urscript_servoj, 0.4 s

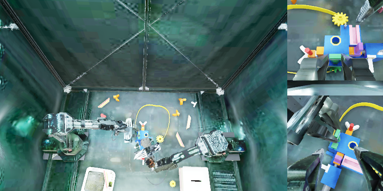R joints 20 22 7 -60 72 115, 3 5 131, 76 32 -57, 39 -92 1, 49. L joints 13 4 36 -30 15 -139, 67 33 85, -1 -61 -79, -100 3 -1, 22. Camera -226 20 1231, 44 -2 -90, 1 -100 2
servoj([0.3464, 0.3846, 0.1270, -1.0483, 1.2518, 2.0096]) # right
rq_move(15) # right
servoj([0.2242, 0.0679, 0.6212, -0.5196, 0.2679, -2.4338]) # left
rq_move(146) # left

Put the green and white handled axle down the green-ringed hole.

rq_move(10) # right
servoj([0.2281, 0.0667, 0.6223, -0.5257, 0.2693, -2.4247]) # left
rq_move(89) # left
